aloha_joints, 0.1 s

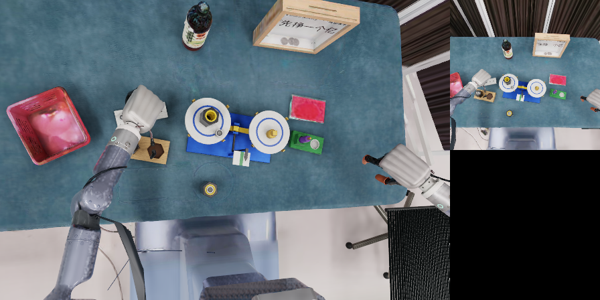R joints 49 -55 -39 -76 -98 82 17, 324 -376 150, -18 18 -97, 72 70 0, 48, tips -15 90 129, -26 136 140, -29 76 89, -43 78 74, -58 79 61. L joints -22 -107 -73 -60 63 -16 99, 495 254 30, 0 1 -100, 78 -62 -1, 19, tips 5 97 117, 25 114 141, 23 80 76, 40 82 68, 57 81 60. Camera 350 246 894, 5 -25 -97, -3 -97 25
[-0.380, -1.869, -1.279, -1.052, 1.104, -0.275, 1.727, 0.18, 0.005, 0.097, 0.117, 0.025, 0.114, 0.141, 0.023, 0.080, 0.076, 0.040, 0.082, 0.068, 0.057, 0.081, 0.060, 0.849, -0.959, -0.687, -1.319, -1.713, 1.438, 0.295, 0.46, -0.015, 0.090, 0.129, -0.026, 0.136, 0.140, -0.029, 0.076, 0.089, -0.043, 0.078, 0.074, -0.058, 0.079, 0.061]

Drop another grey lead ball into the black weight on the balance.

[-0.377, -1.872, -1.282, -1.052, 1.103, -0.274, 1.728, 0.24, 0.005, 0.097, 0.116, 0.025, 0.114, 0.141, 0.023, 0.080, 0.076, 0.040, 0.082, 0.068, 0.057, 0.081, 0.060, 0.849, -0.959, -0.687, -1.319, -1.713, 1.438, 0.295, 0.51, -0.015, 0.091, 0.128, -0.026, 0.136, 0.140, -0.029, 0.076, 0.089, -0.043, 0.078, 0.074, -0.058, 0.079, 0.061]
